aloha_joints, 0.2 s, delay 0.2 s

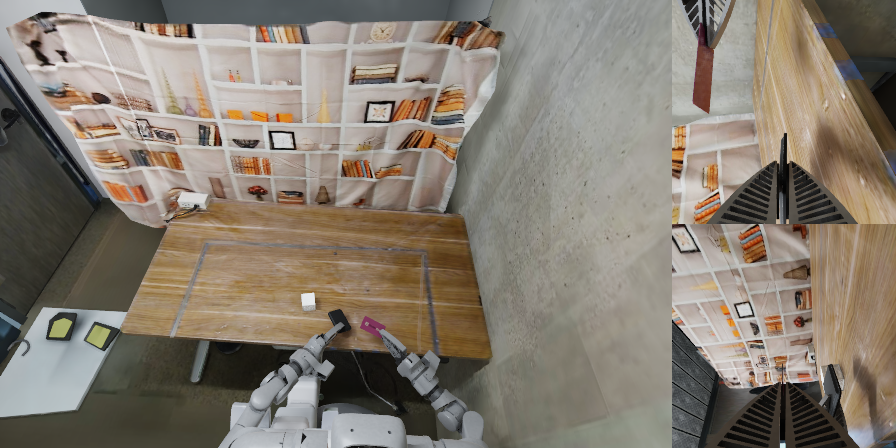R joints -78 -10 17 -95 92 -59 27, 424 -113 125, 74 67 7, -5 15 -99, 1. L joints 77 33 13 -111 75 -15 -1, 469 43 63, 75 -60 -28, -18 22 -96, 8. Camera -69 68 1366, 63 0 -78, 3 -100 2
[1.341, 0.568, 0.225, -1.938, 1.311, -0.265, -0.015, 0.07, -1.358, -0.179, 0.298, -1.658, 1.598, -1.029, 0.478, 0.01]

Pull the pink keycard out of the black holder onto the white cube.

[1.352, 0.514, 0.313, -1.886, 1.474, -0.138, 0.018, 0.00, -1.358, -0.179, 0.298, -1.658, 1.598, -1.029, 0.478, 0.00]
